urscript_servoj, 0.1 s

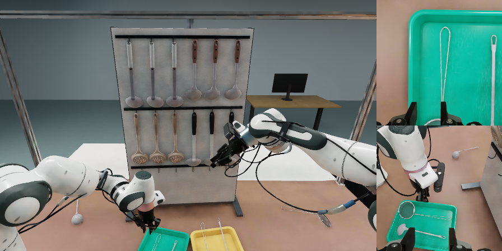R joints 30 -15 1 -113 44 120 -68, 428 -105 532, 4 73 -68, 100 -9 -4, 42. L joints -27 -1 -15 -139 6 139 -36, 369 211 166, 5 3 -100, -20 -98 -4, 30. Camera -394 -2 1057, 92 1 -38, 2 -100 0
servoj([0.5225, -0.2646, 0.0148, -1.9794, 0.7709, 2.1008, -1.1941]) # right
rq_move(134) # right
servoj([-0.4687, -0.0229, -0.2705, -2.4326, 0.1071, 2.4299, -0.6265]) # left
rq_move(169) # left

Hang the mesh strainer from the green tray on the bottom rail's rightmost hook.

servoj([0.5401, -0.3151, -0.0283, -2.0370, 0.8901, 2.0937, -1.3190]) # right
rq_move(133) # right
servoj([-0.4705, 0.0526, -0.2721, -2.4295, 0.0682, 2.4984, -0.5866]) # left
rq_move(167) # left
